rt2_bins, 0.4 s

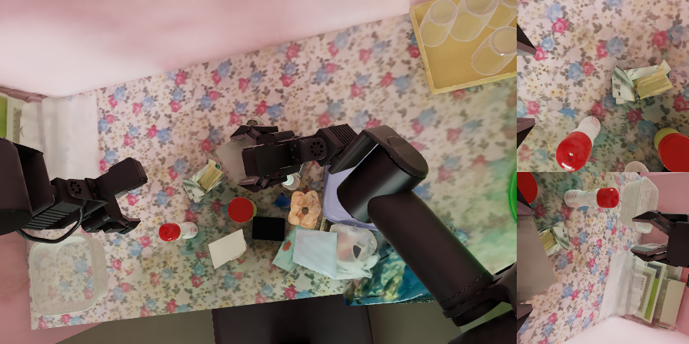R 394 -81 171, 12 86 -50, 97 0 23, 82. L 338 172 167, -1 0 -100, -94 -33 1, 61. Camera 259 -257 870, 15 20 -97, -14 -97 -22

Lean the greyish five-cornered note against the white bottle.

0 91 155 128 121 97 176 85 144 153 123 128 128 128 107
